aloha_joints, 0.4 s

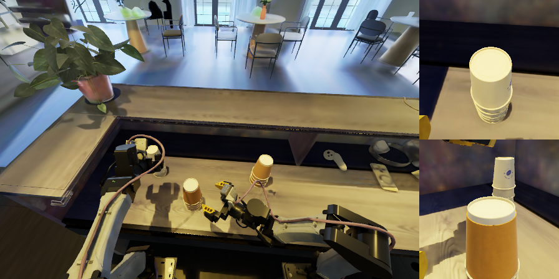R joints 61 95 31 61 0 0, 219 77 174, 50 87 -4, 87 -50 0, 94. L joints 8 61 53 -24 1 0, 343 351 238, 84 8 -54, 11 -99 1, 94. Camera -80 76 811, 69 2 -73, 4 -100 1
[0.134, 1.069, 0.924, -0.423, 0.025, 0.006, 0.99, 1.059, 1.652, 0.547, 1.063, 0.008, 0.000, 0.99]

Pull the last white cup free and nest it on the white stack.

done
